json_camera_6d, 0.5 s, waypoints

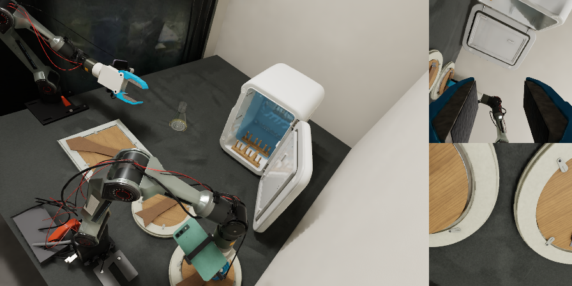R -12 386 798, -16 67 72, -68 -60 41, 37. L -283 -187 991, 86 49 -13, 43 -84 -33, 49. Camera 863, 27 -67 -69
{"right": {"position": [-0.012, 0.386, 0.798], "rotation": [-0.714, 0.423, -0.557, -0.681, -0.605, 0.413], "gripper": 0.037}, "left": {"position": [-0.283, -0.187, 0.991], "rotation": [0.270, -0.230, 0.935, 0.429, -0.840, -0.331], "gripper": 0.049}}

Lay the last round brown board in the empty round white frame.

{"right": {"position": [-0.016, 0.386, 0.803], "rotation": [-0.718, 0.416, -0.558, -0.674, -0.616, 0.408], "gripper": 0.020}, "left": {"position": [-0.283, -0.187, 0.991], "rotation": [0.269, -0.223, 0.937, 0.430, -0.842, -0.325], "gripper": 0.049}}
